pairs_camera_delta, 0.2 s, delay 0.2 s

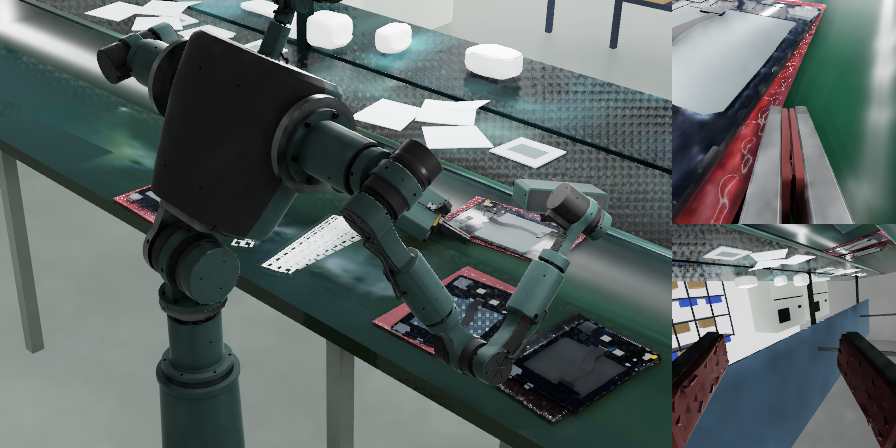R 384 -77 2063, -16 -28 94, -98 -6 -19, 50. L 271 29 2342, 85 52 -8, -34 43 -84, 0. Base. Head 0 62. Camera 1126, 0 -88 -47

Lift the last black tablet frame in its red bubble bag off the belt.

R: position x=+0 y=+0 z=+0 rotation rx=+0.1 ry=+0.0 rz=+0.0 grip=-1 | L: position x=+7 y=-4 z=+8 rotation rx=+0.3 ry=-0.1 rz=+0.0 | base forward=+0 left=+0 turn_left=+0.0 | head pan=+0.0 tilt=+0.2
